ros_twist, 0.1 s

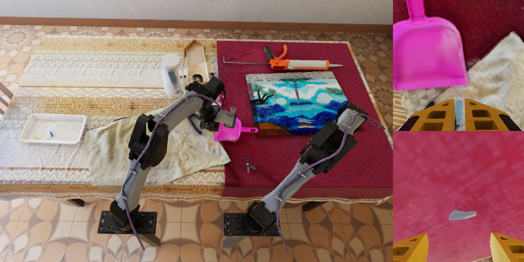R 282 -529 38, -18 13 -98, -60 -80 0, 51. L 359 -103 110, -3 -39 -92, -97 23 -6, 4. Camera -148 -16 955, 50 0 -87, 1 -100 1

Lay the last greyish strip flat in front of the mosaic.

right_twist: {linear: {x: 0.000, y: 0.000, z: 0.000}, angular: {x: 0.00, y: 0.00, z: 0.00}}
right_gripper: {position: 0.052}
left_twist: {linear: {x: -0.152, y: -0.214, z: -0.042}, angular: {x: -0.02, y: -0.04, z: -0.52}}
left_gripper: {position: 0.000}
